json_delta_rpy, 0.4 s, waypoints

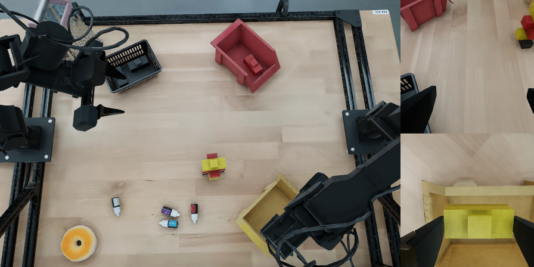R -212 -213 83, -8 -7 -99, -66 75 0, 58. L 57 176 182, -1 -72 -69, -100 1 1, 78. Camera -201 -2 802, 25 0 -97, -3 -100 -1

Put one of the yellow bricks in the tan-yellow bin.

{"right": {"position": {"x": -0.8, "y": 1.3, "z": -46.7}, "rotation": {"roll": 0.1, "pitch": 0.1, "yaw": 0.3}, "grip": 0.57}, "left": {"position": {"x": -0.1, "y": 0.1, "z": -0.2}, "rotation": {"roll": 0.1, "pitch": 0.0, "yaw": 0.0}, "grip": 1.00}}
